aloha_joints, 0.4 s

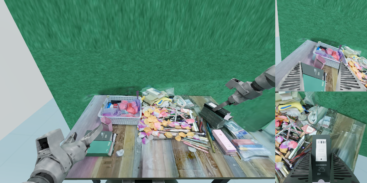R joints -21 -68 -41 -70 20 -52 62, 457 -510 139, 37 20 -91, 47 -88 0, 62. L joints 142 -16 -9 -167 -17 31 -11, 207 256 215, 92 -1 -39, 12 -95 30, 119. Base. Camera -117 25 638, 84 1 -54, 1 -100 0
[2.478, -0.284, -0.165, -2.916, -0.295, 0.546, -0.187, 0.99, -0.366, -1.183, -0.723, -1.214, 0.349, -0.902, 1.079, 0.52, 0.000, 0.000, 0.000]

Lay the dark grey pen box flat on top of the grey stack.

[2.478, -0.284, -0.165, -2.916, -0.295, 0.546, -0.187, 0.99, -0.372, -1.180, -0.723, -1.205, 0.356, -0.889, 1.067, 0.48, 0.000, 0.000, 0.000]
